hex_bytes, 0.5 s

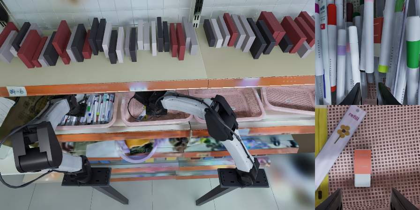R -12 807 495, 2 91 42, 100 -1 -2, 47. L -414 788 478, -25 90 36, 96 28 -3, 18. Camera 867, -1 84 55, 100 1 0

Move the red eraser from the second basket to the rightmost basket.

8008008008008008008728077FE8038047F9803D31
